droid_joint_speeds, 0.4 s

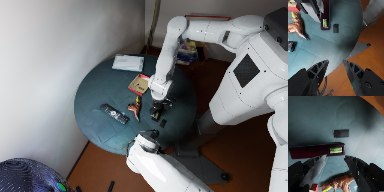R joints -11 -61 -15 -103 -7 14 68, 344 -30 58, 0 4 -100, 50 87 4, 57. L joints 8 -33 13 -94 -17 4 -66, 367 176 85, -16 -34 -93, -90 44 0, 40. Camera 398 336 753, 3 -57 -82, -100 -5 0

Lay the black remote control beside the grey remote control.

[-0.18, 0.38, 0.16, -0.19, 0.23, 0.31, -0.24, 0.26, 0.00, 0.00, 0.00, 0.00, 0.00, 0.00, 0.00, 0.49]
